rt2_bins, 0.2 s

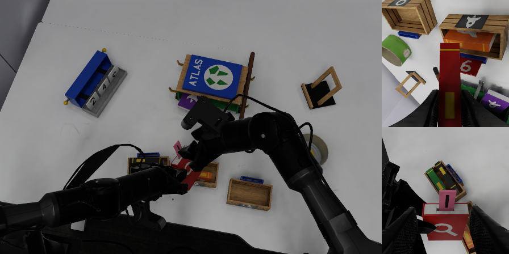R 271 9 260, 4 63 -78, 91 -34 -23, 46. L 226 30 173, 50 -50 -71, 22 87 -45, 20. Camera 30 -37 944, 38 7 -92, 19 -98 0

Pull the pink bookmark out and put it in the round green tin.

0 129 133 120 128 128 127 139 128 128 128 128 128 128 255
